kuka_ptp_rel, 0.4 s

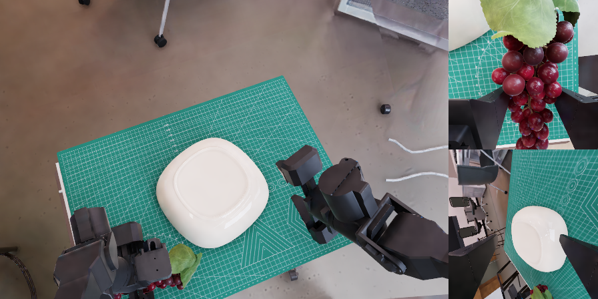R joints 26 89 37 12 7 96, 363 -96 161, 73 21 -65, -62 -19 -76, 84. L joints 0 116 61 -37 12 97, 317 217 48, -3 -21 -98, -99 11 1, 50. Camera 205 97 813, 37 -15 -92, -37 -93 0

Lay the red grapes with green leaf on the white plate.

R: GRIP(86.0)
L: PTP_REL {A1 -9.15, A2 0.59, A3 15.02, A4 -10.28, A5 0.02, A6 -19.27}
L: GRIP(42.7)
